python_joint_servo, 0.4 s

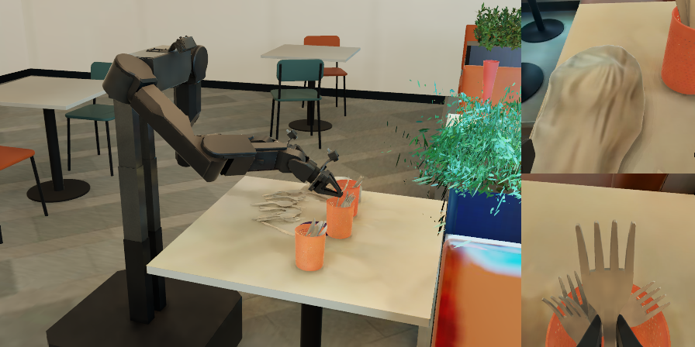R joints -57 12 79 -68 -68 -48 21, 635 -30 141, 82 11 -56, 14 -99 1, 9. L joints -4 -6 2 104 4 1 -32, 440 251 117, 92 5 -38, 4 -100 -2, 99. Camera 1003 -1722 833, -33 88 -34, 94 35 0
right.servo_j([-0.986, 0.207, 1.381, -1.193, -1.187, -0.831, 0.364])
right.gripper.move(0.009)
left.servo_j([-0.077, -0.097, 0.039, 1.822, 0.074, 0.017, -0.564])
left.gripper.move(0.099)

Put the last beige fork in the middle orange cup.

right.servo_j([-0.966, 0.201, 1.380, -1.187, -1.190, -0.827, 0.353])
right.gripper.move(0.004)
